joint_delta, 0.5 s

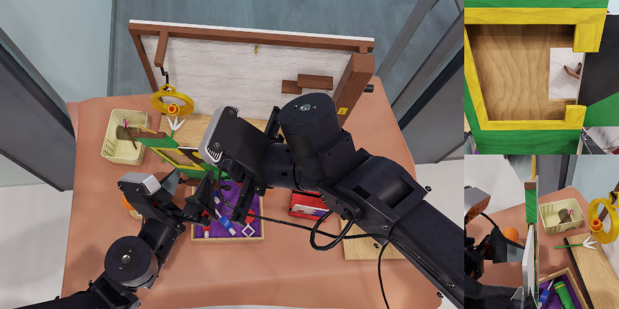R joints 36 88 76 -24 -25 -20, 327 16 282, 31 75 -58, 92 -39 0, 3. L joints -42 95 21 71 -16 -35, 336 62 190, 90 -43 -10, -30 -76 58, 72. Camera 126 -3 813, 37 0 -93, -3 -100 -1

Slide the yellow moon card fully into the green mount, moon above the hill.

R509514503514507506497 L500502500504500500459
